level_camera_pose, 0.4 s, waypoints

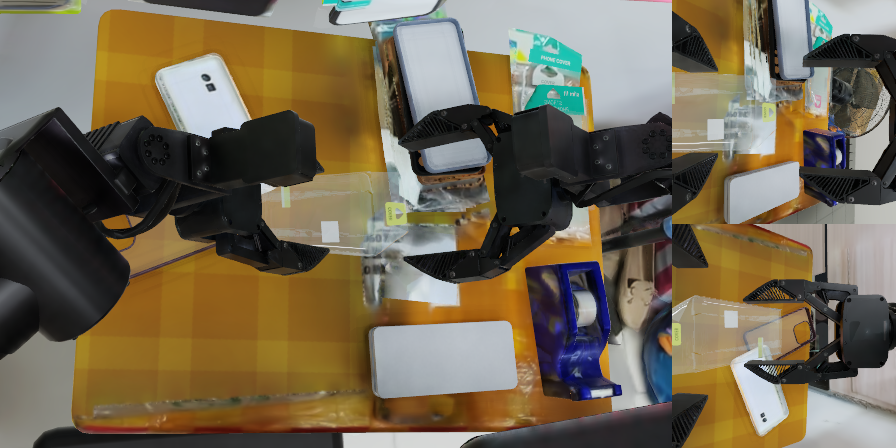R 263 748 187, -66 75 -2, -2 0 100, 103. L 197 790 185, 77 64 4, 6 -1 -100, 74. Camera 903, 26 94 21, 96 -27 0
R566687297434575498498500600103 L549697296577564504506499400074

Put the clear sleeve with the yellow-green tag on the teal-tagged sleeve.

R564686296434575496494500600102 L551697296577564505506500400072
